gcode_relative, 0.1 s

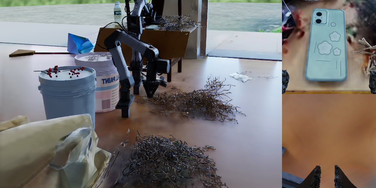R 159 -285 164, -5 -14 -99, 62 -78 8, 19. L 52 551 501, 20 71 -67, 97 -22 5, 94. Camera 388 -2210 820, -14 94 -32, 99 14 -1

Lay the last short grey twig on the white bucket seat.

T1 G91 G1 X2.1 Y-7.8 Z-3.3 A-0.5 B0.0 C-0.5 S18.3
T2 G91 G1 X0.0 Y0.0 Z0.0 A0.0 B0.0 C0.0 S94.0
